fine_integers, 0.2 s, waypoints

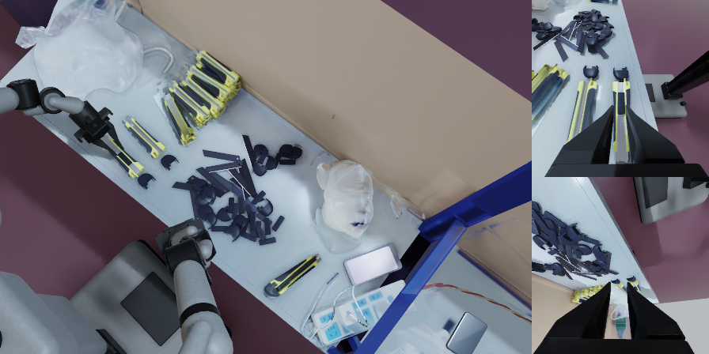R 318 -23 134, 14 35 -93, -92 38 0, 25. L 343 265 46, 1 -78 -62, -100 -1 0, 18. Camera 318 -282 1368, 17 17 -97, 71 -71 0
31804,-2305,13353,-15595,23334,3034,2483,34332,26550,4645,16904,-16816,8193,1846

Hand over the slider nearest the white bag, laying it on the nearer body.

31833,-2292,13372,-15539,23386,2958,2586,34332,27964,8145,16870,-16725,8197,2204
